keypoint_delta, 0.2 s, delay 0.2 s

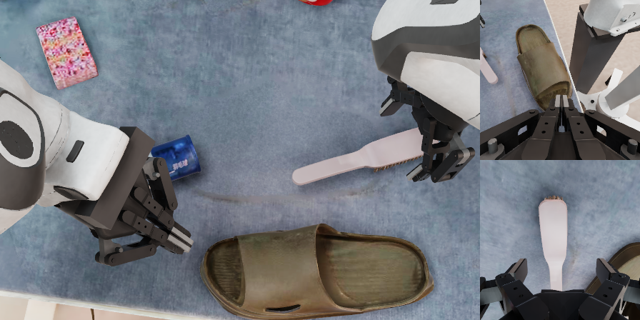R 205 778 317, -28 95 -10, 30 -1 -95, 85. L -71 706 175, 60 76 -26, -38 -1 -92, 1. Camera 857, 0 94 35, 100 0 0

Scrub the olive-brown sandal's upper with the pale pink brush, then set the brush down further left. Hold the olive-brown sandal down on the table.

R498506505496497502497500502 L516557500512484490510484481
